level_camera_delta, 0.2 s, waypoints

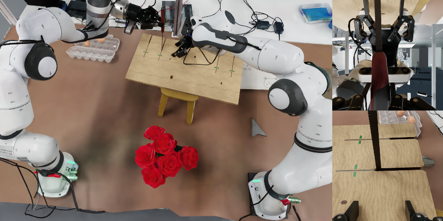R 64 939 823, -61 77 17, 27 0 96, 71. L -6 771 841, 95 16 -25, 25 1 97, 30. Camera 1196, 2 90 44, 100 -2 0

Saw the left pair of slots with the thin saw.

R498514502500499501499 L497540505494500502471
